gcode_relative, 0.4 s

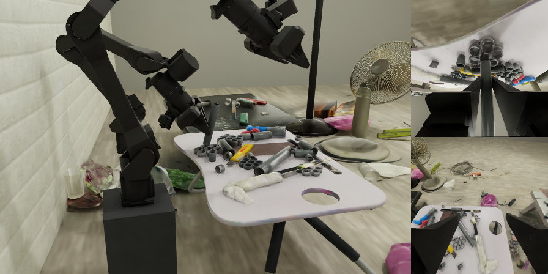R 350 -160 276, 77 1 -64, 2 -100 1, 85. L 214 64 70, 62 -17 -76, 25 97 0, 17. Camera -36 -915 371, 23 92 -30, 97 -25 -1

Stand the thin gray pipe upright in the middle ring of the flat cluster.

T2 G91 G1 X-0.1 Y-1.0 Z-8.7 A0.0 B0.0 C0.0 S0.0
